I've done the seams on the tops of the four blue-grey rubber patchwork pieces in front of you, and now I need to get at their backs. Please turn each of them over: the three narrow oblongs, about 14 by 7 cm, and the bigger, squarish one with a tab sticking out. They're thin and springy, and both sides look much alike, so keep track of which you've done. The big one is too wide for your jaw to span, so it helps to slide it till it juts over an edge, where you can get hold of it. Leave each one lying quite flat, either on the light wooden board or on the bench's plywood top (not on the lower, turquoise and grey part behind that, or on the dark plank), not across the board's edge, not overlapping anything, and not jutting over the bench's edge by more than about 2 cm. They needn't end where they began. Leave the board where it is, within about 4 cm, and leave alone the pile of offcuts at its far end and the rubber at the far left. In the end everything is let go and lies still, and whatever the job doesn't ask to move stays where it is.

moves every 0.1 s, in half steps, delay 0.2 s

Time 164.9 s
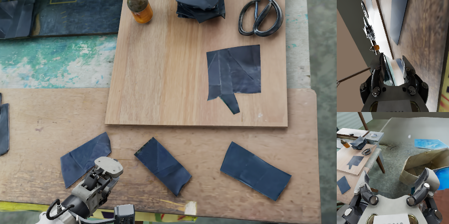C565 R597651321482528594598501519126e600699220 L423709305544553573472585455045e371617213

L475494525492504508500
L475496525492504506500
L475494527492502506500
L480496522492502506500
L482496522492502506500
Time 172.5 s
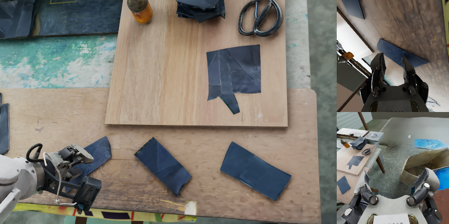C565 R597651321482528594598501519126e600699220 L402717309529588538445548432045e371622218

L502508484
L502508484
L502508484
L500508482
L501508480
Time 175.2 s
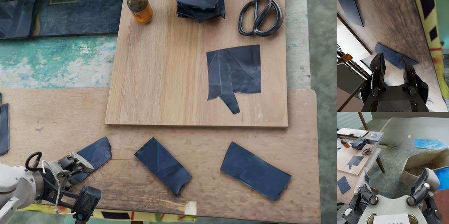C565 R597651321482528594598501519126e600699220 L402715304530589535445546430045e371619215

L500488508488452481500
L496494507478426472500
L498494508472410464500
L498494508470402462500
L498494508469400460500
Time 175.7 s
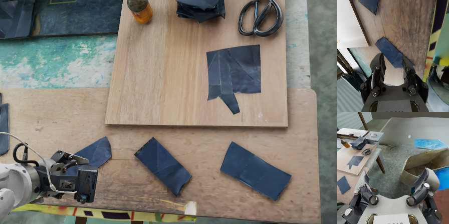C565 R597651321482528594598501519126e600699220 L402713305530588536504537407045e371618214

L496494507469400460500
L497496505477432474500
L495496505476430474500e502490507
L496494507474412465500e502488507
L492496506470404464500
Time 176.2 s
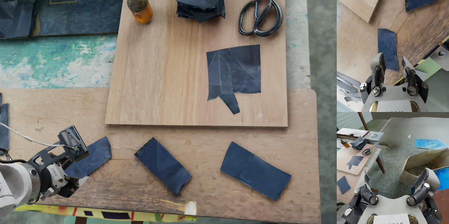C565 R597651321482528594598501519126e600699220 L403713305531588537574502433045e371618215

L493498502468404463500
L497494505470404462500
L497494505475420469500
L495496503479438476500
L502494517484466496500
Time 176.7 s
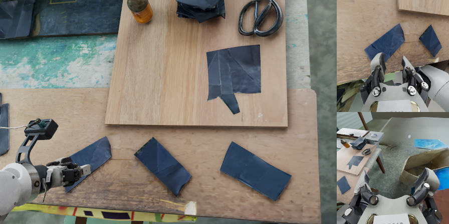C565 R597651321482528594598501519126e600699220 L402713305529588537594466506045e371619216

L506494528484490515500
L515486539488500518500
L515484541488498518500
L513486538488496518500
L517486539488498516500
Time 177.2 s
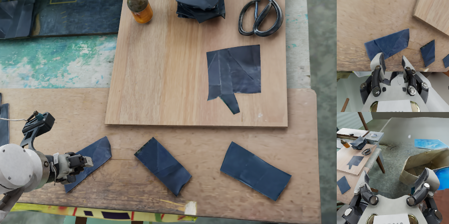C565 R597651321482528594598501519126e600699220 L403714309515596525594478526045e371626223

L513488538488498516500
L514490536490498516500
L512490534490496514500
L512492526491498510500e520532546
L510494525492498508500
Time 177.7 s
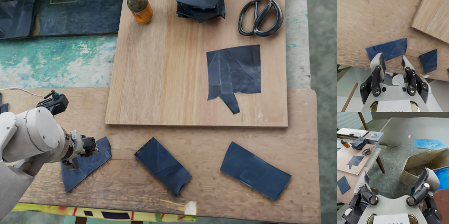C565 R597651321482528594598501519126e600699220 L405713316499599512596498529045e375638237

L509496523492496508500
L507496522494496509500
L506496518494498509500
L506496516494498507500e514486534
L506496516494498507500e514480534
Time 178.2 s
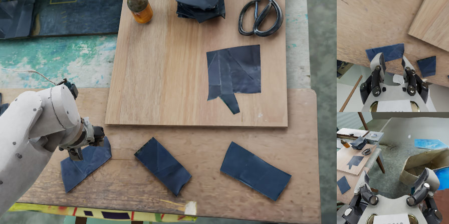C565 R597651321482528594598501519126e600699220 L407713319491599505595508530045e379642245

L498494516498498508500
L503494513499498506500
L503496511497498505500
L505496514497498503500e512480526
L503496513497498503500e513476524
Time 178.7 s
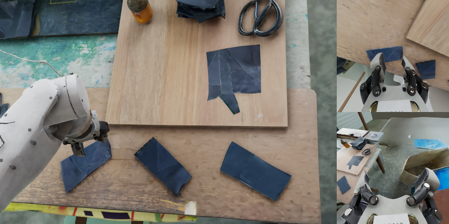C565 R597651321482528594598501519126e600699220 L408714321485599500594514530045e382640252

L497494514496498507500
L501496513497498505500
L503496513497498505500
L503496511497498505500e515478524
L505496512497498505500e517472525
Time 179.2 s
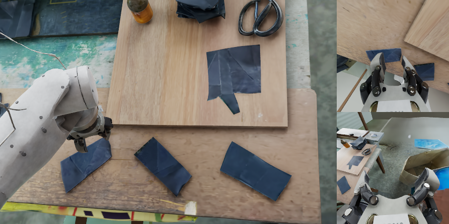C565 R597651321482528594598501519126e600699220 L408715323481598495593520530045e385637258

L499494514498500508500
L501494515499498506500
L502494509
L502494507e506482508
L501494506e505484505
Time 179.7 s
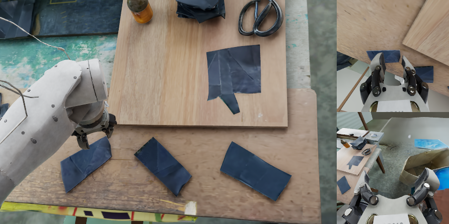C565 R597651321482528594598501519126e600699220 L409715324477597493592524530045e388634261

L496492507
L499494506
L501494504
L501496502
L501496502
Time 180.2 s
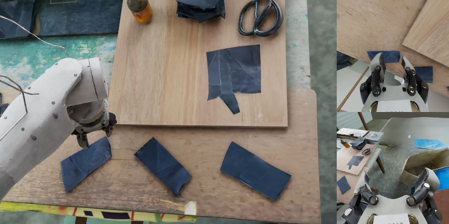C565 R597651321482528594598501519126e600699220 L409715325476597493592525530045e389633262

hold
hold
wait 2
L502510500
L502520500
L502524499
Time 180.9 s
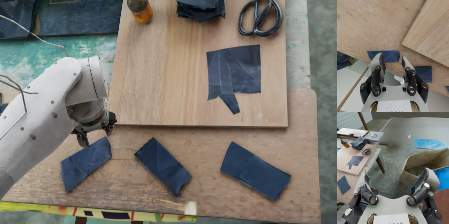C565 R597651321482528594598501519126e600699220 L409715325477597493592524531045e389632262

L502520499e506490508
L502514500e508484510
L494508501
L494508499
L497508497
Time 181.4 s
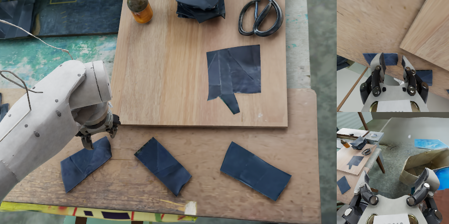C565 R597651321482528594598501519126e600699220 L409719325477597493592524531045e390632263

L495506495
L493504494e501482502
L487504487e497478497
L478504480
L477504476
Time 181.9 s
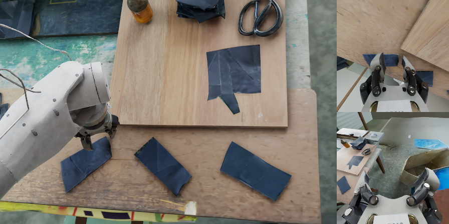C565 R597651321482528594598501519126e600699220 L408719324477597494592523531045e389630263

L477504476
L477504476
L477504476
L477504476e489484485
L479504476e491482486
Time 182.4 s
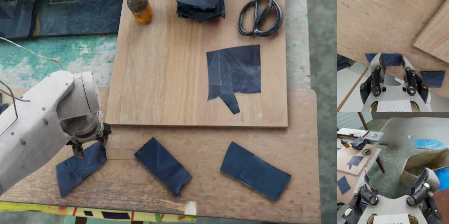C565 R597651321482528594598501519126e600699220 L403719319477597494592523531046e385628258

L475504475
L477504478
L483504484
L487504485
L485504484
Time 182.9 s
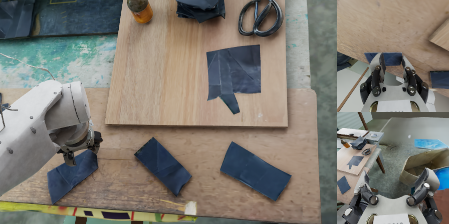C565 R597651321482528594598501519126e600699220 L399719315477597493592524531046e383626254

L485504484
L485504484
L487504485
L487504485e496490493
L489504487e497488495
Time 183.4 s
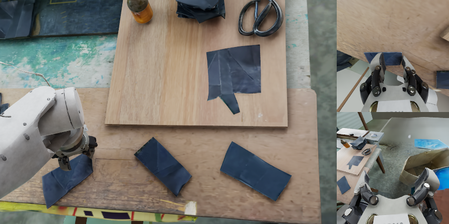C565 R597651321482528594598501519126e600699220 L396719313477597494592524531046e381625252

L487504487
L489504487
L491504487
L493504488
L492504490
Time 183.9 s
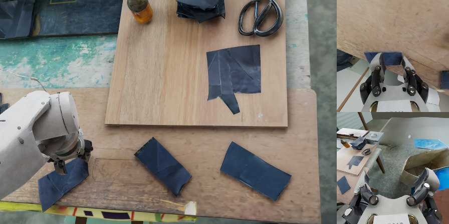C565 R597651321482528594598501519126e600699220 L394719311477597494592524531046e380624250

L492504490
L494504492
L494504490
L492504490
L490504489
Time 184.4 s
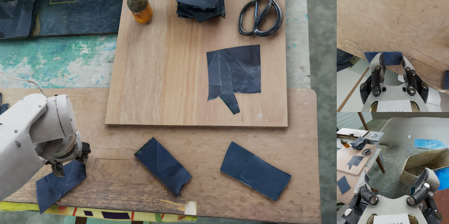C565 R597651321482528594598501519126e600699220 L393719310477597494592524531046e379624249

L492504490
L493504488
L493504488e500490498
L492504490e500490498
L494504492
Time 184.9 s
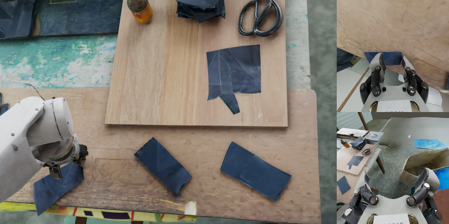C565 R597651321482528594598501519126e600699220 L391719308477597494592524531046e379623247

L498504493
L497504495
L499504496
L499504496
L499504496
L499504496
L499504496
L499504496
L499504496
L499504496
L499504496
L499504496
L492504490
L487504485
L484504482
L486504482
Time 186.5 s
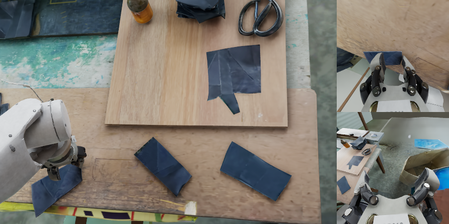C565 R597651321482528594598501519126e600699220 L390719307477597494592524531046e378622246

L491496486
L500500500
L500500500
L503498505
hold
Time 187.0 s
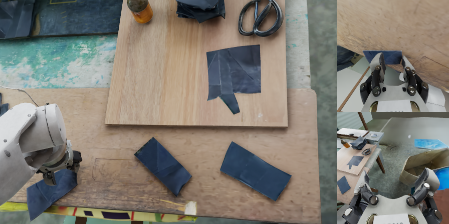C565 R597651321482528594598501519126e600699220 L389719306477597493592524531046e377622245

hold
hold
L500488502
L500480502
L501474502
L502470500
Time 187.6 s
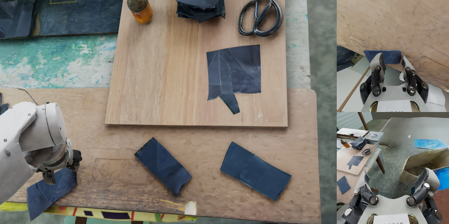C565 R597651321482528594598501519126e600699220 L388717306477597493592524531046e377622244

L501474502
L500486502496522499500
L500496500490544498500
L500500498485568494500
L500500500481582493500
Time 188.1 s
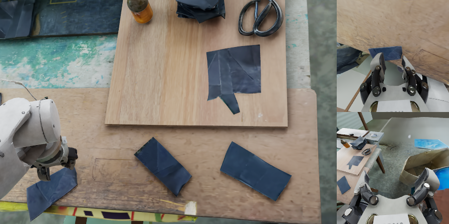C565 R597651321482528594598501519126e600699220 L389713306477597493596524515046e377621243

L500500500479586493500
L500500500479586493500
L500498502479586495500
L500498502479586495500
L501498502479586493500
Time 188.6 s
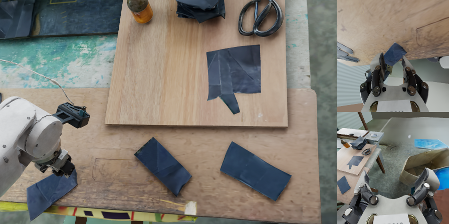C565 R597651321482528594598501519126e600699220 L389713305477597493572512432046e377620243

L501500502479586493500
L501500502483572494500
L502498500487556495500
L494498492499534496500
L488500483512516493500
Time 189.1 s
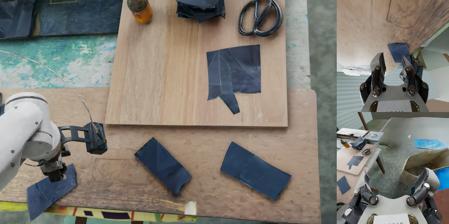C565 R597651321482528594598501519126e600699220 L389713305477597492519497402046e376620241

L487500476516510492500
L491498477514510491500
L491498479514510491500
L489498479516510492500
L489498477519510490500
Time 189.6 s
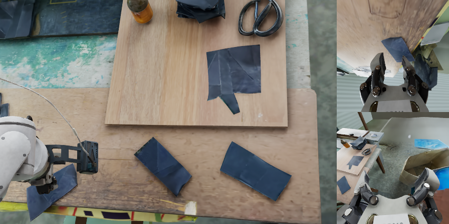C565 R597651321482528594598501519126e600699220 L384713300483598508506509401046e372625225

L493500480514508491500
L485500476514508493500
L485498478516510492500
L484500473518510492500
L490500481514508493500
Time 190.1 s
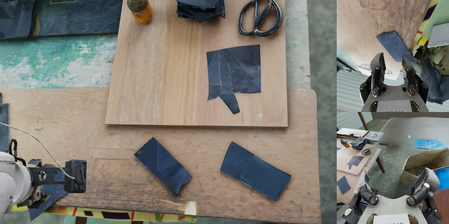C565 R597651321482528594598501519126e600699220 L381713296490597523498523403046e371627209

L493500480514508493500e509478453
L489500479518510492500e512466449
L481502469518510494500
L485502478509506496500
L488500481512506495500
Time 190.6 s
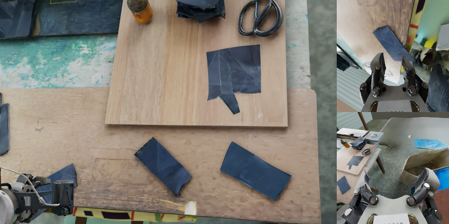C565 R597651321482528594598501519126e600699220 L378713291499592539491539408046e373624195

L486498482520510493500
L480502471520508493500e518474459
L482504471520510493500e518474467
L482504473518510492500
L479504474518508492500
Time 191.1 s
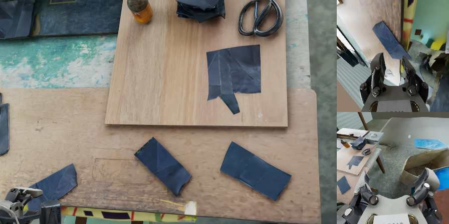C565 R597651321482528594598501519126e600699220 L376712287509584554486555417046e377621185

L486504482511504497500
L486504482509504496500
L491500487515508496500
L483502484515506496500
L487502485514506495500
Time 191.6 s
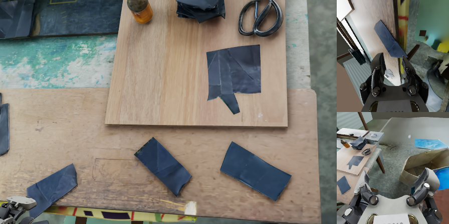C565 R597651321482528594598501519126e600699220 L373712283517575564483566427046e380619180

L490502489509502498500
L492502492509502496500e500496502
L494500492514504495500e497496505
L489506487511506497500
L493506488509506496500
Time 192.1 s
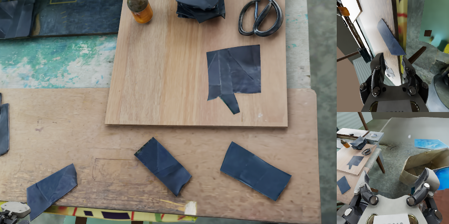C565 R597651321482528594598501519126e600699220 L371712280523565572483576437046e380620179

L494502492509504498500
L495500495509502498500
L495500495509504496500
L494502492511504497500
L491502494513504497500
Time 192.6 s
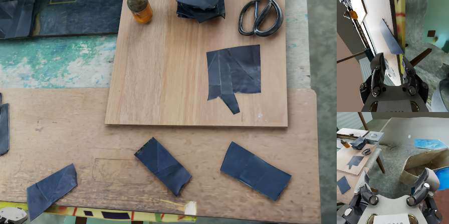C565 R597651321482528594598501519126e600699220 L370712278528559576483581444046e380622179

L495502495511506497500
L493502494511506497500
L495500495511504497500
L495502495514504495500
L497500495518506494500
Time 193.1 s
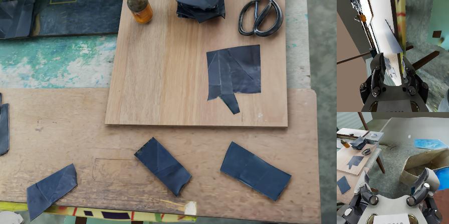C565 R597651321482528594598501519126e600699220 L369712277533548581483588455046e379626180

L493502494520508494500e489524520
L495504497515506497500e492518517
L497506497
hold
hold
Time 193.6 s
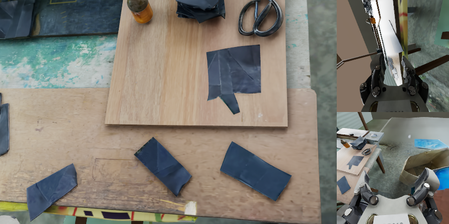C565 R597651321482528594598501519126e600699220 L368712276538537585485593466046e378631182

hold
L498510500512500495500
L496522499523498491500
L497534497519498490500
L500532502516498492500e516580494
L501518506509498496500e520564484
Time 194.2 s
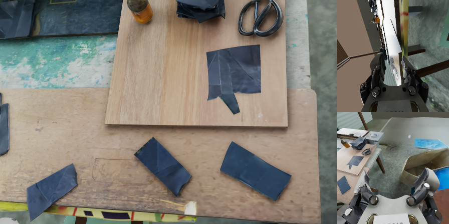C565 R597651321482528594598501519126e600699220 L368715275539525588489597477046e378637183

L501508513505496497500
L504498519
L506502520
L508502516e510520494
L508500516e511522490
